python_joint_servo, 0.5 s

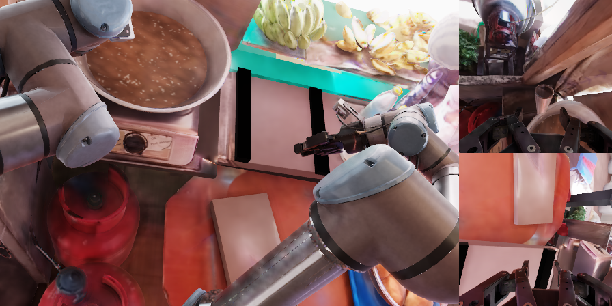R joints 58 -61 90 -88 -61 -63, 576 -360 201, -11 64 -76, -35 69 64, 43. L joints 49 -99 111 -103 -59 43, 496 227 387, 36 35 -86, 92 4 40, 66. Camera -3 -1 1065, 49 -17 -85, 19 -93 30
right.servo_j([1.004, -1.067, 1.570, -1.538, -1.072, -1.098])
right.gripper.move(0.043)
left.servo_j([0.849, -1.735, 1.929, -1.804, -1.030, 0.755])
left.gripper.move(0.066)

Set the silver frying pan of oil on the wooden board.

right.servo_j([1.294, -0.944, 1.166, -1.496, -0.955, -0.836])
right.gripper.move(0.044)
